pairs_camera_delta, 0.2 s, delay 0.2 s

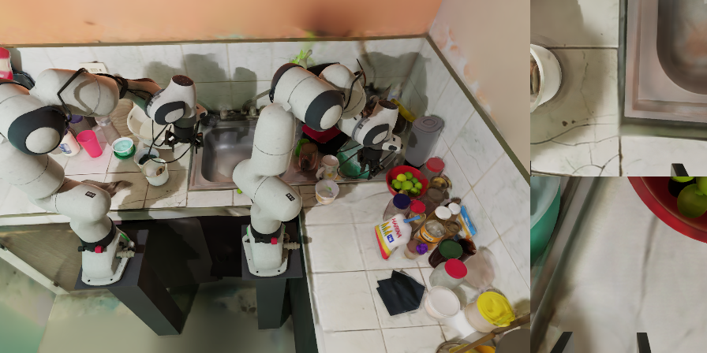R 431 -11 1368, 2 69 73, 47 63 -61, 44. L -329 -102 1320, -16 60 78, 98 4 17, 88. Camera 1189, 0 -62 -78

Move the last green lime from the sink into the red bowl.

R: position x=-83 y=-7 z=-1 rotation rx=-0.9 ry=-1.3 rz=-9.6 grip=+10 | L: position x=-70 y=-4 z=+3 rotation rx=-1.4 ry=+5.0 rz=-2.7 grip=-1
